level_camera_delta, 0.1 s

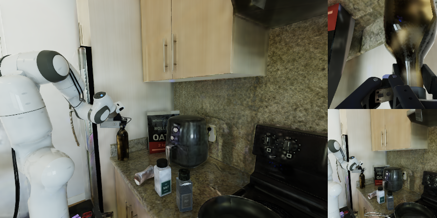R -315 274 1092, 13 71 70, -98 0 19, 35. Camera 530, 0 14 99, 100 2 0

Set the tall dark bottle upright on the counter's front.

R498503509501499500465
